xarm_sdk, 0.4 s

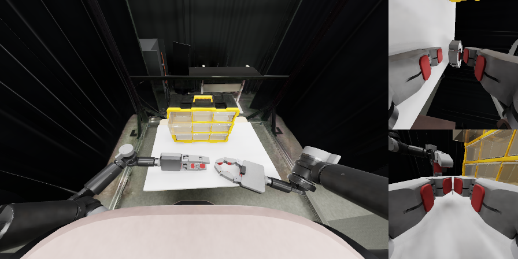R 355 -129 49, 37 93 -5, 93 -37 -1, 9. L 350 -78 57, 2 -99 -15, 0 -15 99, 60. Base. Camera 78 -1 673, 66 -1 -75, -1 -100 0
right.set_servo_cartesian([354.6, -129.3, 49.1, -171.5, -87.3, 60.0])
right.set_gripper_position(70)
left.set_servo_cartesian([350.0, -78.1, 56.7, 98.6, 0.1, 1.4])
left.set_gripper_position(481)
base.move(0.0, 0.0, 0.0)

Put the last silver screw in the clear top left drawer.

right.set_servo_cartesian([354.2, -122.8, 57.1, -173.1, -87.2, 61.7])
right.set_gripper_position(72)
left.set_servo_cartesian([349.8, -94.6, 57.6, 98.6, -0.2, 1.3])
left.set_gripper_position(485)
base.move(0.1, -0.2, 0.0)
